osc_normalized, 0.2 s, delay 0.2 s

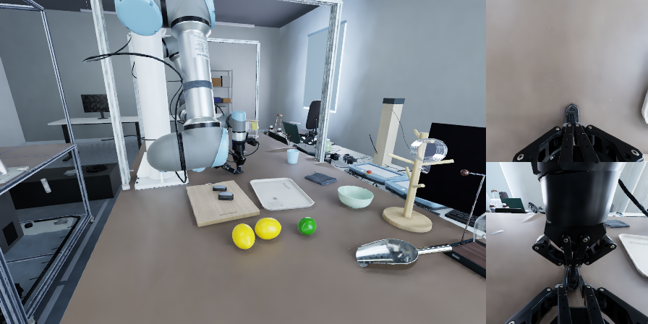R 384 -65 16, 81 13 -57, 15 -99 -1, 29. L 408 -61 26, 0 0 -100, 17 -99 0, 0. Camera 49 -1247 464, 29 91 -31, 95 -31 0

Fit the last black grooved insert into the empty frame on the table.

[0.000, 0.000, 0.000, 0.000, 0.000, 0.000, 1.00, 0.001, 0.001, 0.007, -0.001, 0.001, -0.006, 0.23]
